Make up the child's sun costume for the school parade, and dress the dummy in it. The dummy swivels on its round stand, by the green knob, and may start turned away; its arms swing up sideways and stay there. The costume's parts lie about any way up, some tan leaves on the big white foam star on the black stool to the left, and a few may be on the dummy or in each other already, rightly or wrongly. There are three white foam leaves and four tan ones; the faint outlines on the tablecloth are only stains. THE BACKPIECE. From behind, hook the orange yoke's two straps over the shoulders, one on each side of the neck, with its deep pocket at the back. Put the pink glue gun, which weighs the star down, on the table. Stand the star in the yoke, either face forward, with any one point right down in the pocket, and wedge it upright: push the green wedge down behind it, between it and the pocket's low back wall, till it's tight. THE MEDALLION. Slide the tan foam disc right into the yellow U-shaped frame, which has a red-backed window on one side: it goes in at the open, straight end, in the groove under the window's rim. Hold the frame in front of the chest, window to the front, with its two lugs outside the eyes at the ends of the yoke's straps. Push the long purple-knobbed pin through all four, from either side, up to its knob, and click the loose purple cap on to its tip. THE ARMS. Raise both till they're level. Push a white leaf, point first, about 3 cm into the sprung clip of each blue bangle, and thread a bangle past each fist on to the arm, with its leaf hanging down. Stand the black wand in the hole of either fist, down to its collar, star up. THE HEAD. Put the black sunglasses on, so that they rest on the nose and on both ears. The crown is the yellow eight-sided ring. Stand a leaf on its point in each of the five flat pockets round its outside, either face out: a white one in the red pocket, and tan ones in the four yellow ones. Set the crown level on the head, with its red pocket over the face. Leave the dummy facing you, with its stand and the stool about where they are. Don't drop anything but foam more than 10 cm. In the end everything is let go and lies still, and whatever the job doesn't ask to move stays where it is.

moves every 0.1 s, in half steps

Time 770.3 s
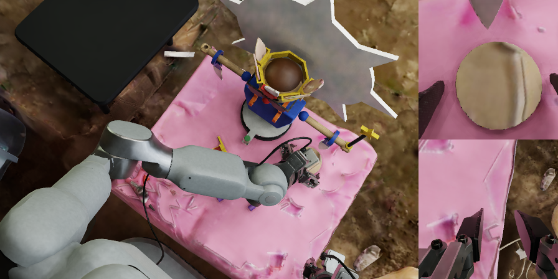C575 R580799248514594531592500460035e602683149 L582820322548579538561501420100e458732304

L499514498
L497510499500500500460
L500500500500500500460
L500500500500500500460
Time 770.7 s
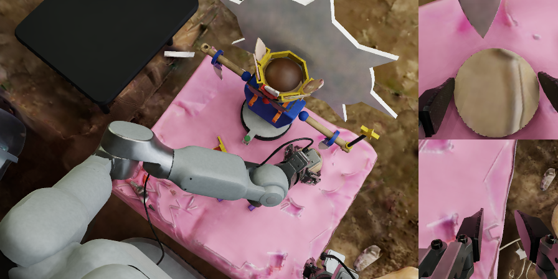C575 R580799248514594531592500460035e602683149 L584819322550578538560500420082e459732304

L493504499498500501460
L494502501498500501460
L494502501500500500460
L496502502
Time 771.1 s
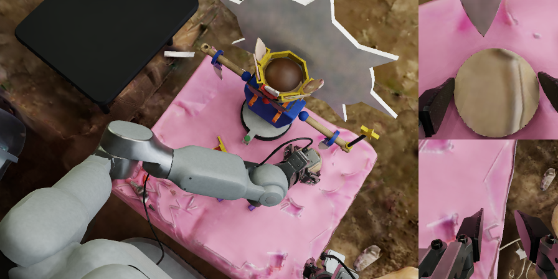C575 R580799248514594531592500460035e602683149 L584819322550578538560500420082e458732304

L496502500
L496504500
L496502500
L496502500
L496502500
L494504501
L494504501
L496502502
L496502502
L496502502
L476486485
L455470469
L442472463
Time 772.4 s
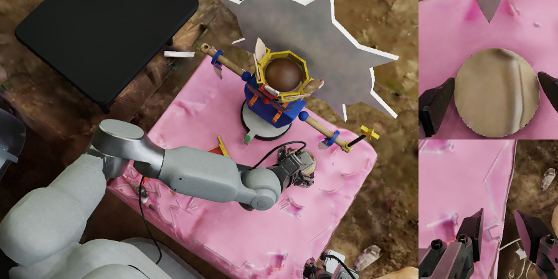C575 R580799248514594531592500460035e602683149 L577816319549578539561501420082e452733305

L439476466
L434482473497502499490
L434482478
L431484484497504499490e424494501
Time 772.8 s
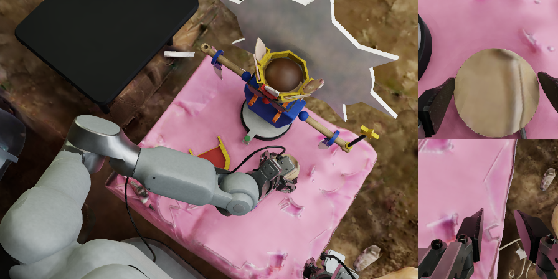C575 R580799248514594531592500460035e602683149 L564813315550578537559500420082e439732307

L429486485e421492500
L452490491497502499490
L455486492497502499490
L443482494497504499490
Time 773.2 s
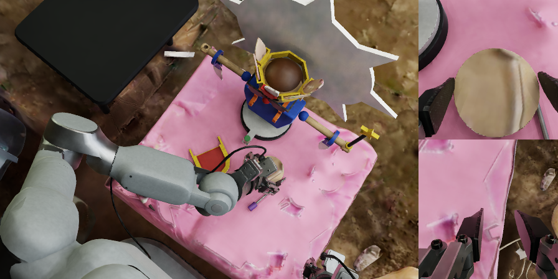C575 R580799248514594531592500460035e602683149 L552811313551579535558499418082e427729308

L428484492
L453488493499502498490
L454490495496506497490e444480497
L441490504496506497490e432468499
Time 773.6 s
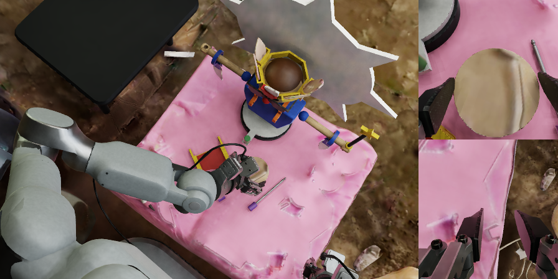C575 R580799248514594531592500460035e602683149 L540809312552579532555497417082e415724309

L425492516497504499490
L456492507
L459496521497506499490
L453498531495510498490
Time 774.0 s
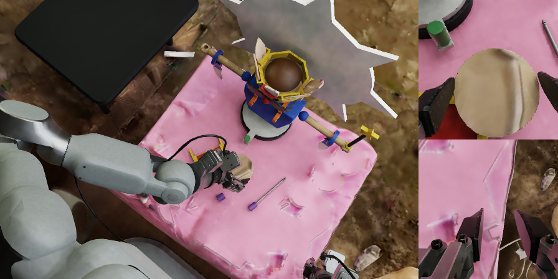C575 R580799248514594531592500460035e602683149 L530809314554579527551494414082e405716310

L436500554497508499490
L461498538e462468497
L462504540500502500490e468476494
L455512539497504499490
